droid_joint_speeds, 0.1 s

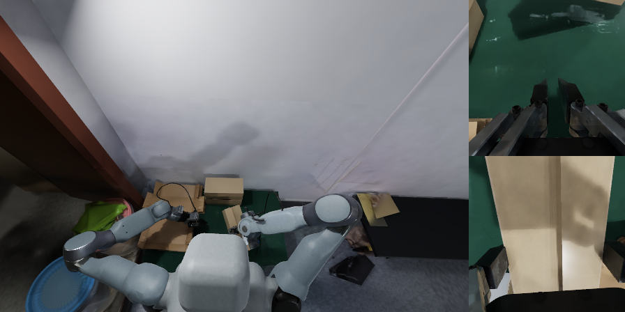R joints -102 -64 68 139 -15 5 -36, 309 -69 153, 28 17 -95, -40 92 5, 89. L joints -9 -17 71 -105 -44 0 46, 358 124 63, 0 -76 -65, -100 0 0, 13. Camera -42 -33 1224, 63 0 -77, 3 -100 2

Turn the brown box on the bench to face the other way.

[-0.01, 0.16, 0.20, -0.04, 0.73, -0.21, -0.24, 0.24, 0.00, 0.00, 0.00, 0.00, 0.00, 0.00, 0.00, 0.86]
